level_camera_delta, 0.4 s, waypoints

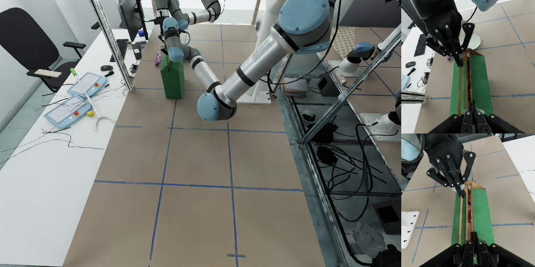R -214 674 1196, 14 85 -50, -98 19 5, 3. L -188 671 1082, -14 85 51, 98 19 -6, 4. Camera 996, 1 83 57, 100 -1 0

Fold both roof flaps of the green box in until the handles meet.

R502507499500500498497 L500509500499500502496
